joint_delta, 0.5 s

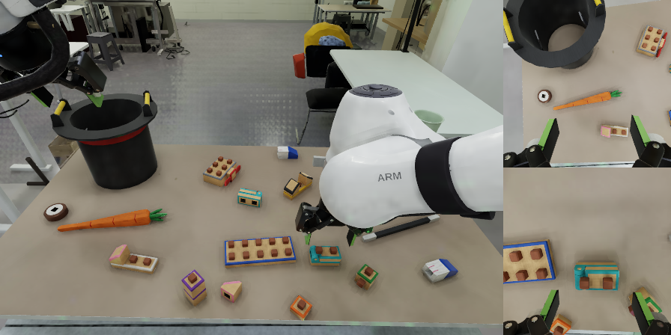R joints 11 -23 29 -154 15 134 31, 305 -166 68, 0 0 -100, -3 -100 0, 83. L joints -9 -50 -6 -143 2 120 -10, 389 309 345, 47 -1 -88, -2 -100 0, 82. Camera -64 7 562, 78 -1 -62, -1 -100 1

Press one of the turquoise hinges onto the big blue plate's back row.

R491561514481489574503500
